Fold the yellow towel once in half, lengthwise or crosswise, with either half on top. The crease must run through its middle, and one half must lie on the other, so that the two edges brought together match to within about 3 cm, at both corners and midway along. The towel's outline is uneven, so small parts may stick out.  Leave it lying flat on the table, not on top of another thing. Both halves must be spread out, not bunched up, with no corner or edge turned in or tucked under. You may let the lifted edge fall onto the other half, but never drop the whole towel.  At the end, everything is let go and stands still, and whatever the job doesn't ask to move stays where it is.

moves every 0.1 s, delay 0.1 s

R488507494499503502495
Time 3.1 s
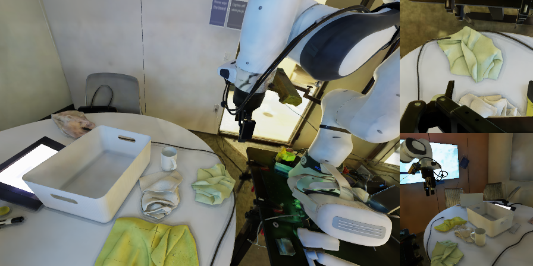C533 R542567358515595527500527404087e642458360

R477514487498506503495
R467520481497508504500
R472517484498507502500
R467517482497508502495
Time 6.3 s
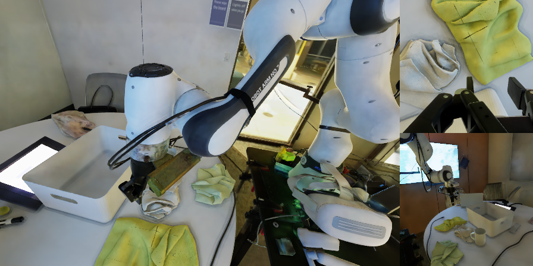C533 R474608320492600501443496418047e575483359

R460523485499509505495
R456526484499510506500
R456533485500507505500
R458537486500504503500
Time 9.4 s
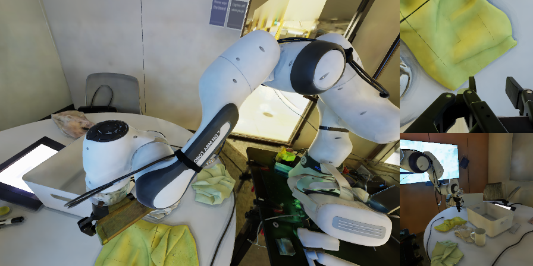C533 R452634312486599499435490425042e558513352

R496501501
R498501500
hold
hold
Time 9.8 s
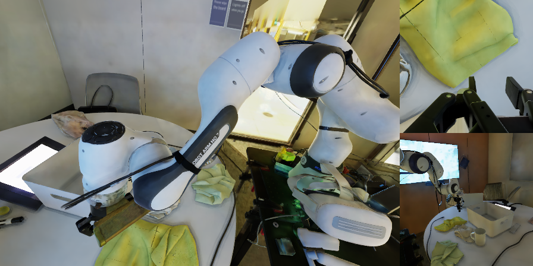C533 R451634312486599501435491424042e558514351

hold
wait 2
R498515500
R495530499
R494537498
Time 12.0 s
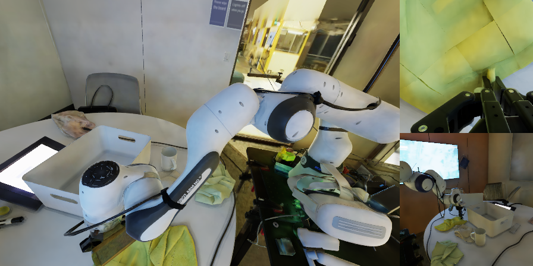C533 R446659312486599502433492426009e555540348

R503510499499498500490
R503510499499498500490
R503510499
R503510499
R503510499
R503510499
R503503499499498507491
R504496499500498515491
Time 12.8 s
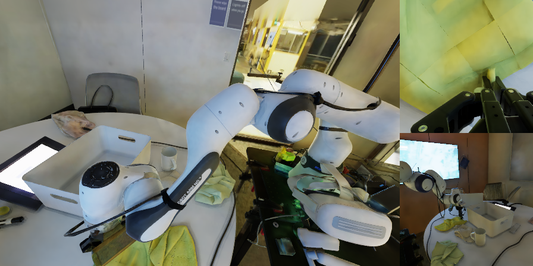C533 R446659311485599502434492425009e555540347

R507489501501499520491
R515482503502500522491
R522471505502503519491
R526462507501505516491
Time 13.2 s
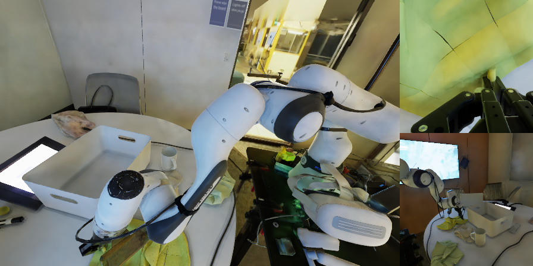C533 R443657309461592503441477423009e557533342

R532449508500510509491
R536437509499513504491
R538428512499515500491
R540424515498516499491
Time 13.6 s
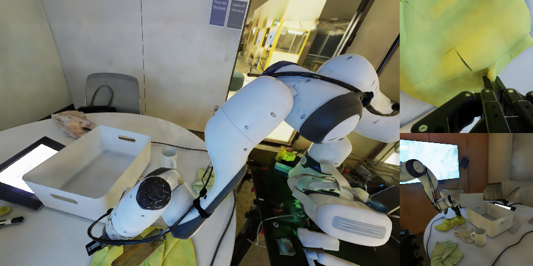C533 R447648308452588508439473426009e562523333

R544427523497515494491
R548432529496514489491
R550436534494512486491
R550437534492511484491
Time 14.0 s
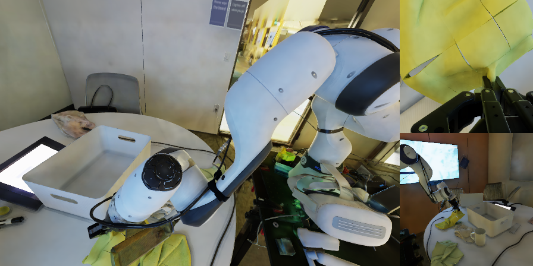C533 R453630311455588513430474434009e568505333

R551438534492508483491
R551438532492507483491
R552438530492506484491
R552439528492506484491
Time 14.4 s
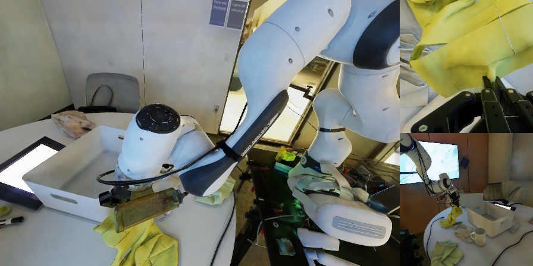C533 R461614321469594512420481443009e574489343

R553439527492505484491
R552440526492505485491
R543455518494503489491
R534471510495501493491
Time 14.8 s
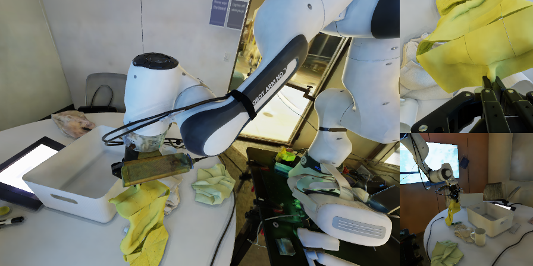C533 R470599329482598509415489449009e581479351

R527487503496500495491
R523496500497499496491
R520497500497499497491
R517495501497500497491
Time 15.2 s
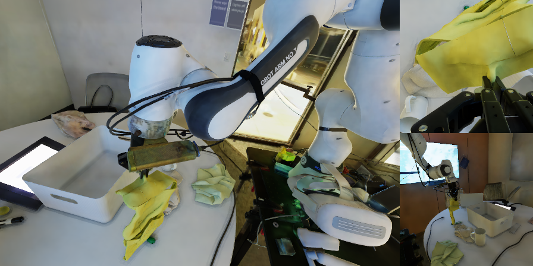C533 R473595330485599508414491450009e584475353

R515494501497500498491
R515493501497500498491
R515493501497500498491
R515493501497500498491
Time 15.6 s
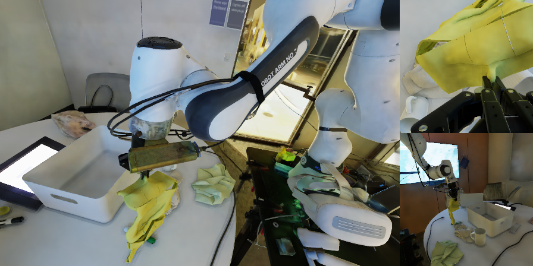C533 R473595330485599508414491450009e584475354

R515493501497500498491
R515493501497500498491
R514493501497500498491
R511493502
R507495501
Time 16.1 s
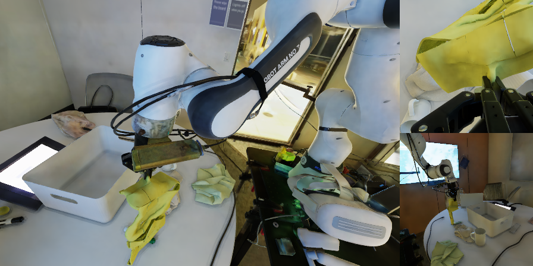C533 R476594330487599506414491450009e585474354

R504497501
R503499500
R502500500
hold
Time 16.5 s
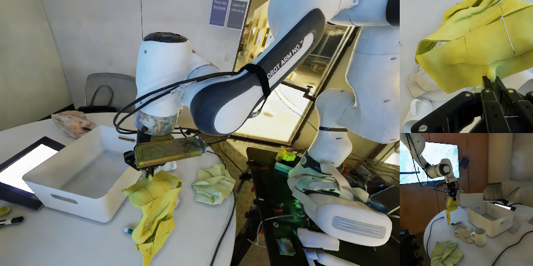C533 R477593330487599506414491450009e587473355

hold
hold
hold
hold
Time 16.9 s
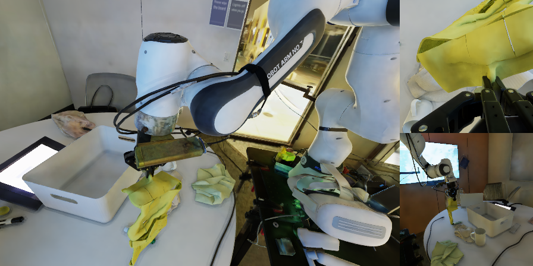C533 R477594330487599505414491450009e587473355

R511510496
R520521491
R525526489
R527531486
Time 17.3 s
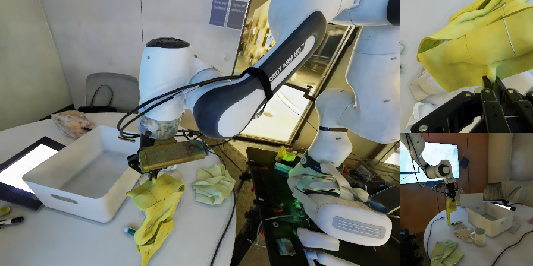C533 R480597329489599505414493449009e587473355

R527532485
R525530486501501503491
R525531486501501503491
R525532486501501504491
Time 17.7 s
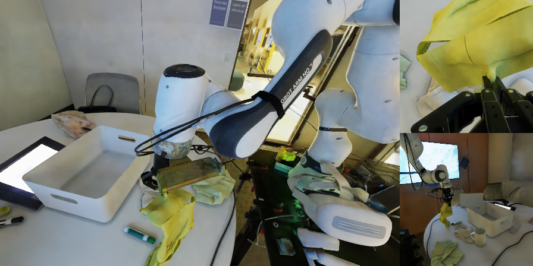C533 R490606325490599504414494449009e587473353

R523530487501502504491
R524532487502502504491
R525533486502501504491
R522532487502501504491
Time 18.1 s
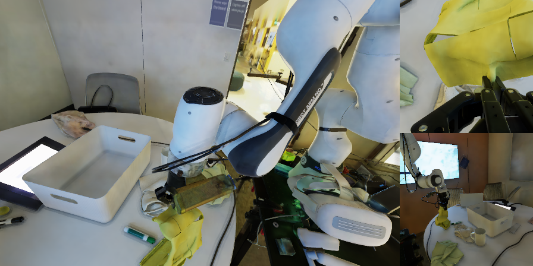C533 R499614321490599504414493449009e588473351

R522534487501501503491
R522536487501501503491
R517532489501501503491
R508536493501501504491
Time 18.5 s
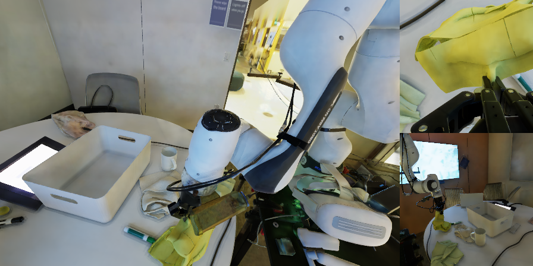C533 R508623317490599504414494449009e587475348

R499540496501501504491
R484544503501501504491
R473547508501501503491
R469540507501501503491
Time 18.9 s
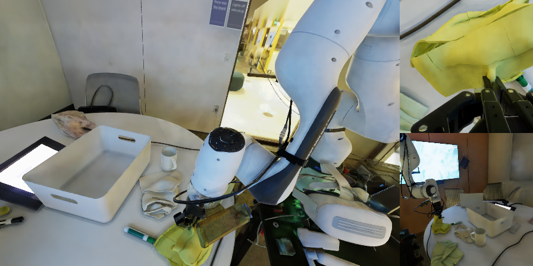C533 R511632316490599504414494450009e583479345

R463540507502500505491
R460542507503499507491
R467534504503499507491
R468537504503499508491
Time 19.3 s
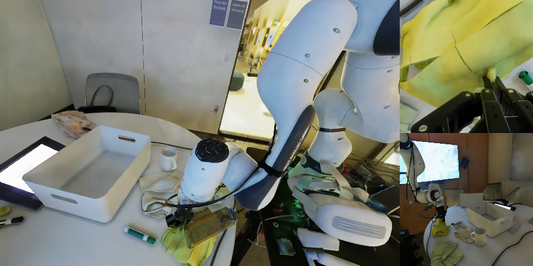C533 R504641320488599505413493451009e576487342

R468539503504499510491
R471538502504499509491
R474537500503499507491
R479528497502499505491
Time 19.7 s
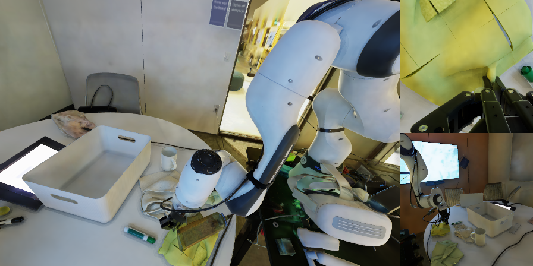C533 R499651323483598508414489450009e572495338

R482519496501499504491
R485511496501499504491
R487508496501499504491
R489507497501499504521
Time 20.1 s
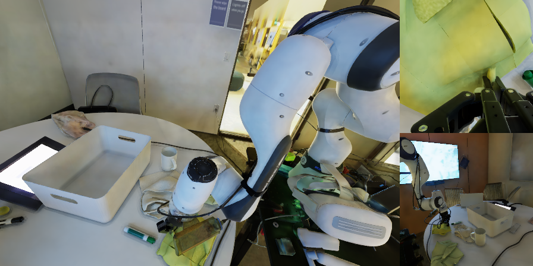C533 R497654323483598508414489450009e570499336

R489507497501499504521
R490507497501499504520
R490507497501499504513
R491507496501499503500
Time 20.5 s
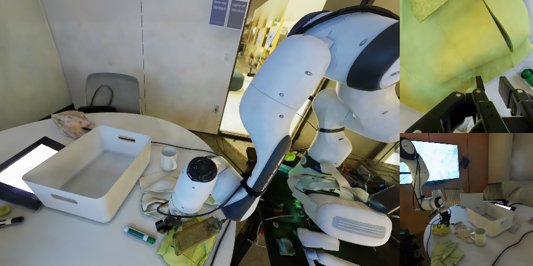C533 R496654323482598508414489450027e570499337

R491508496501499503500
R491508496501499503500
R491508496501499503500
R491508496501499503500
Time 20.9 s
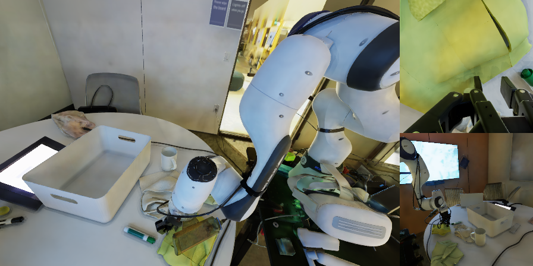C533 R496654323482598508414489450029e570499336

R492508497501499503500
R492507497501500503500
R494506498
R499487496500500502507
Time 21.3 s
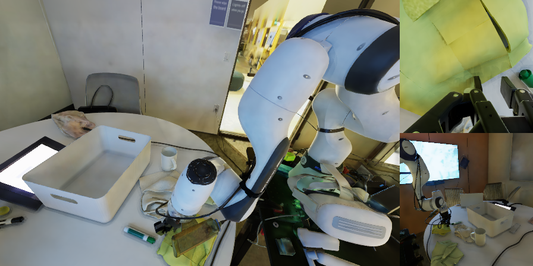C533 R495655323481598509415488450029e569500336

R504469495500500502507
R509452494500499500512
R516438494500499499507
R525429495499497494514
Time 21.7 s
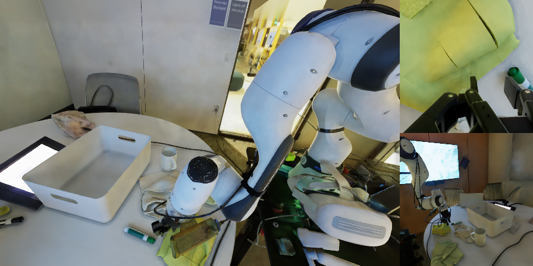C533 R493649321479597508415486449041e571496336

R533424495497494490508
R537422495496492487515
R538421498495491486508
R538423498495491485515
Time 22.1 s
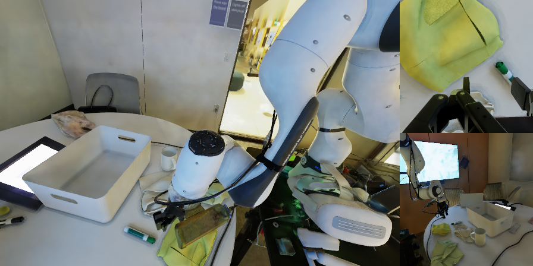C533 R498630317486599505416491446058e580482344

R539425496495490485508
R533447497496492489507
R525469498497495493500
R520488501498497496500
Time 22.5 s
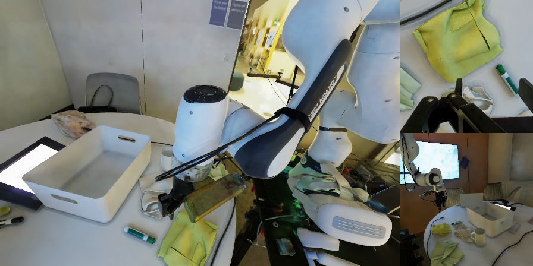C533 R504610315497600501420498440070e589472352

R517499502498498497500
R514501502498499497500
R511499501498499498500
R509498500
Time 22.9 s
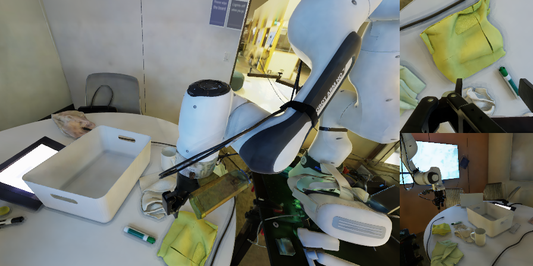C533 R506609316498600501420499440070e591470353

R509498500
R509498500
R508497500
R508497500
R508497500
R508497499
R508497499
R508497499
R508497500
R508497500
R507497500
R506497500
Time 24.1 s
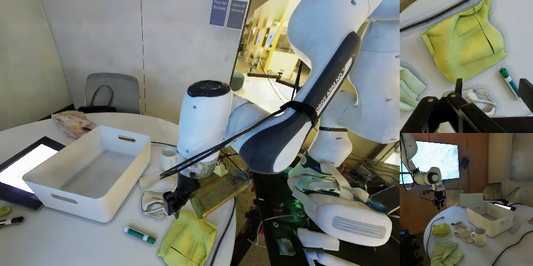C533 R507609315499600500421499439070e591470353

R506496500
R506496500
R506496501
R506496501
R506496501
R506496500
R506497500
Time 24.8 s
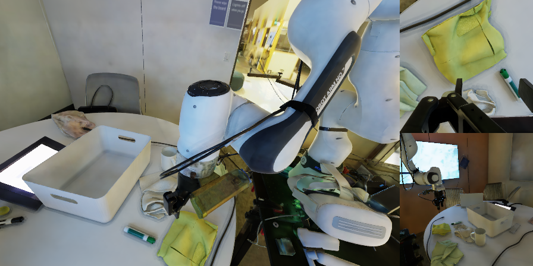C533 R507609315499600500421499439070e592470353

done
